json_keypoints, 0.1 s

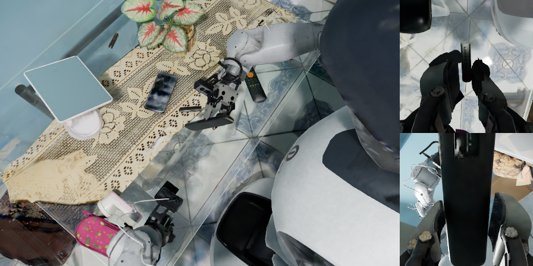R 352 -115 131, -9 93 -37, -68 -33 -66, 48. L 311 212 13, 0 -39 -92, -100 -2 0, 9. Camera 182 228 947, 21 -32 -92, -85 -53 0
{"right": {"points": [361.9, -226.2, 175.3, 374.6, -104.1, 153.3, 328.5, -126.1, 108.8]}, "left": {"points": [310.3, 258.2, 123.9, 296.2, 211.6, 13.3, 325.5, 212.1, 13.2]}}

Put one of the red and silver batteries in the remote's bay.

{"right": {"points": [353.9, -208.6, 182.1, 356.8, -91.6, 144.7, 328.9, -115.3, 106.1]}, "left": {"points": [310.1, 258.3, 123.9, 298.5, 211.6, 13.3, 322.7, 212.0, 13.3]}}
